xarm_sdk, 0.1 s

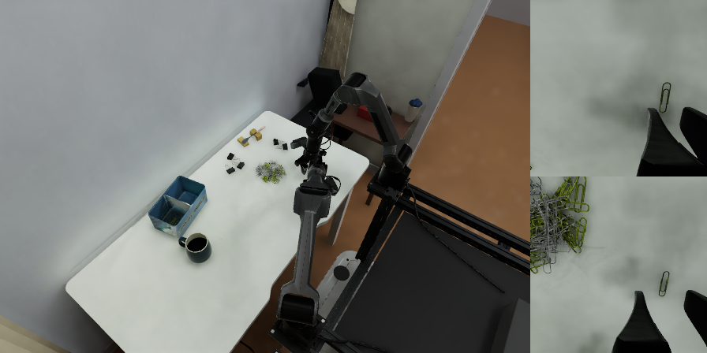R 312 -290 35, 1 5 -100, -41 -91 -5, 42. L 209 -141 26, -1 1 -100, -79 61 1, 25. Camera -98 575 1120, 38 -51 -77, -80 -60 0
right.set_servo_cartesian([312.4, -290.3, 35.3, -177.3, 0.8, -24.4])
right.set_gripper_position(360)
left.set_servo_cartesian([209.4, -140.8, 26.1, 179.6, 0.1, -127.8])
left.set_gripper_position(210)

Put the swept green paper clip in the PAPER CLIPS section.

right.set_servo_cartesian([312.5, -290.3, 35.4, -177.3, 0.8, -24.4])
right.set_gripper_position(357)
left.set_servo_cartesian([205.4, -147.5, 12.1, 179.6, 0.0, -127.3])
left.set_gripper_position(222)
